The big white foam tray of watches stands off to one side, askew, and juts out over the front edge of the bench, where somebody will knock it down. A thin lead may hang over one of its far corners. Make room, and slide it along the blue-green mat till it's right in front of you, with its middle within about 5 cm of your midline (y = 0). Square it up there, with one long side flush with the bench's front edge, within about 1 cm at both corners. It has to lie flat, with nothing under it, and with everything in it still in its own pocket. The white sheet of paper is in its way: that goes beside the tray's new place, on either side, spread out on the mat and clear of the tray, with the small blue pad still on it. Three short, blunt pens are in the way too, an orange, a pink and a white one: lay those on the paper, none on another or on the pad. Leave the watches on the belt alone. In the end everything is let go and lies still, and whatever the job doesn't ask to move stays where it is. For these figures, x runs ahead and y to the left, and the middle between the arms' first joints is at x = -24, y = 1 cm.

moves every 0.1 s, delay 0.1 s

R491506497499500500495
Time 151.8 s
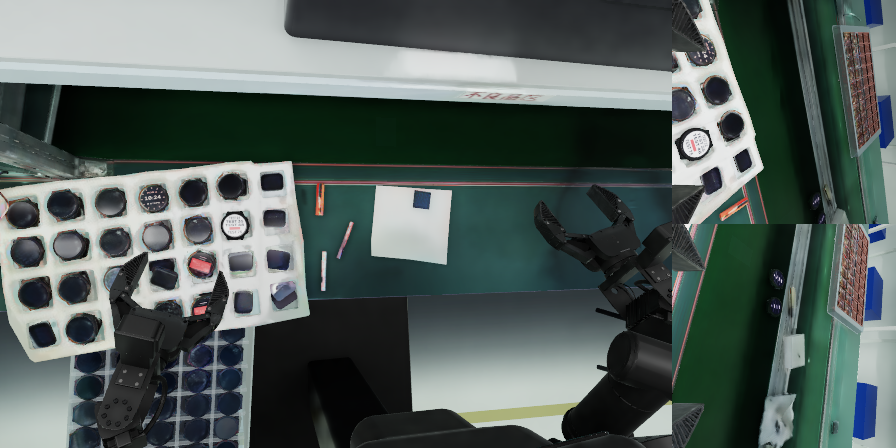C581 R633677278476556579596502528108e630665153 L472678247522559578596501472108e481639118

R483513494497500499495
R468523488495500499485
R459530485493500498487
R450535482492499499478e496495486
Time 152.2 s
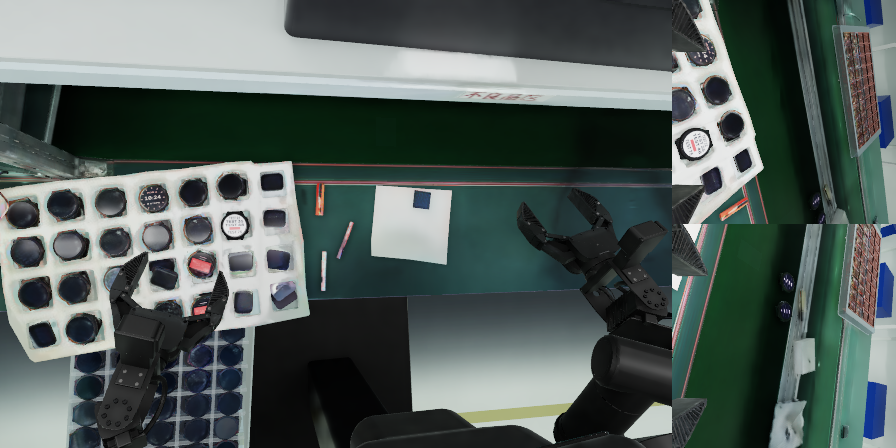C581 R626683275479561577597501526100e628664151 L472678247522559578596501472108e481639118

R448535482492498499484e497495489
R449536480491498498478
R448535481492498498484
R446535481492498499478
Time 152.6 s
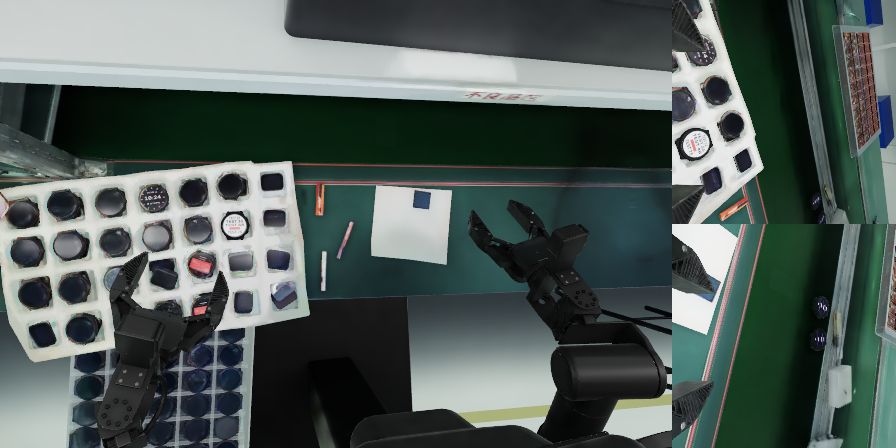C581 R608697268481569570597500526076e625663147 L472678247522559578596501472108e481639118

R447537480491499499484
R452535483493499499481
R458533486494499500488e490502502
R473530490496499500490e500501501
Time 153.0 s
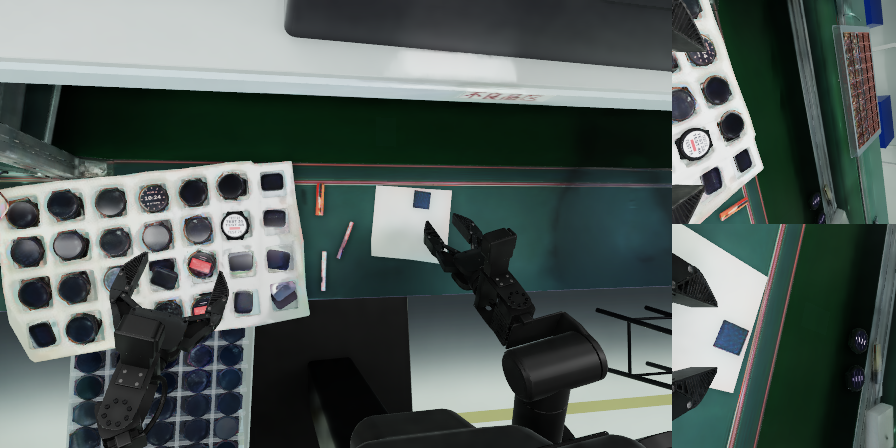C581 R589711261483577562596500526054e618664147 L472678247522559578596501472108e481639118

R487527496498499499495
R495520497
R498514497
R500506499e508500501
